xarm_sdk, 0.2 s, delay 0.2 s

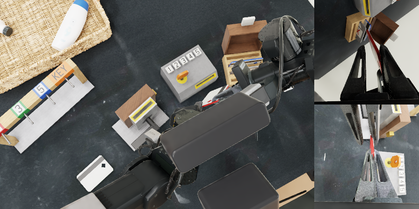R 260 -111 187, 19 78 -60, 94 3 34, 4. L 262 -70 158, 46 -60 -65, 81 -2 59, 22. Camera 199 76 817, 18 -10 -98, -49 -87 0
right.set_servo_cartesian([260.3, -110.7, 187.4, 150.6, -46.7, 114.3])
right.set_gripper_position(35)
left.set_servo_cartesian([261.9, -70.1, 158.2, 138.0, 28.3, 65.4])
left.set_gripper_position(197)

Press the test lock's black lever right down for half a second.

right.set_servo_cartesian([257.7, -120.7, 190.6, 151.6, -47.4, 113.6])
right.set_gripper_position(0)
left.set_servo_cartesian([260.5, -61.2, 155.5, 138.8, 28.5, 64.8])
left.set_gripper_position(218)
